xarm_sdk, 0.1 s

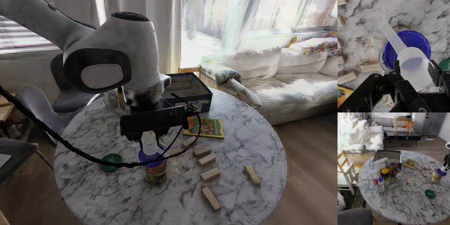R 504 -244 188, 8 1 -100, -75 66 -6, 46. Camera 224 -507 569, 67 46 -58, 58 -82 1
arm.set_servo_cartesian([504.5, -244.3, 187.8, -176.7, 3.6, -131.2])
arm.set_gripper_position(435)

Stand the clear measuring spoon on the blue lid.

arm.set_servo_cartesian([504.7, -246.5, 175.6, -175.8, 5.2, -131.1])
arm.set_gripper_position(56)
